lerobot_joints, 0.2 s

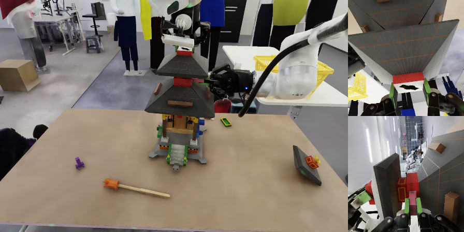R joints 3 1 7 -129 101 102 -41, 519 -70 301, 9 100 1, 1 1 -100, 13. L joints -57 1 12 -91 20 117 138, 529 -5 403, 50 -6 -86, 11 99 0, 49. Camera -101 18 577, 82 1 -57, 3 -100 2
{"right_j1.pos": 3.1, "right_j2.pos": 1.1, "right_j3.pos": 6.6, "right_j4.pos": -129.0, "right_j5.pos": 101.3, "right_j6.pos": 101.7, "right_j7.pos": -40.6, "right_grip.pos": 15, "left_j1.pos": -56.5, "left_j2.pos": 1.1, "left_j3.pos": 12.3, "left_j4.pos": -91.4, "left_j5.pos": 20.2, "left_j6.pos": 116.7, "left_j7.pos": 137.7, "left_grip.pos": 56}

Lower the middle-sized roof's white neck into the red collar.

{"right_j1.pos": 3.3, "right_j2.pos": 1.2, "right_j3.pos": 6.8, "right_j4.pos": -128.9, "right_j5.pos": 101.6, "right_j6.pos": 102.1, "right_j7.pos": -40.6, "right_grip.pos": 0, "left_j1.pos": -56.5, "left_j2.pos": 1.1, "left_j3.pos": 12.3, "left_j4.pos": -91.4, "left_j5.pos": 20.2, "left_j6.pos": 116.7, "left_j7.pos": 137.7, "left_grip.pos": 10}
